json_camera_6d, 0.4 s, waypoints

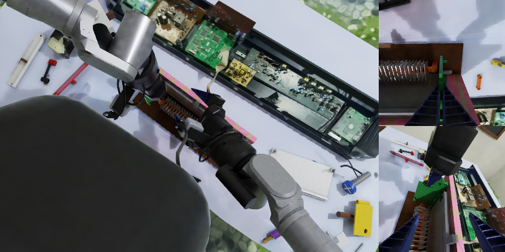R -11 -59 834, -61 -62 50, 53 -78 -32, 82. L -109 -99 883, -1 21 98, -80 -59 12, 6. Camera 989, 0 -18 -98
{"right": {"position": [-0.011, -0.059, 0.834], "rotation": [-0.586, -0.074, -0.807, 0.535, -0.784, -0.316], "gripper": 0.082}, "left": {"position": [-0.109, -0.099, 0.883], "rotation": [-0.604, 0.778, -0.173, -0.797, -0.593, 0.119], "gripper": 0.006}}

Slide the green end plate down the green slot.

{"right": {"position": [-0.010, -0.059, 0.835], "rotation": [-0.585, -0.075, -0.808, 0.536, -0.784, -0.315], "gripper": 0.084}, "left": {"position": [-0.109, -0.095, 0.901], "rotation": [-0.605, 0.777, -0.175, -0.796, -0.594, 0.116], "gripper": 0.000}}
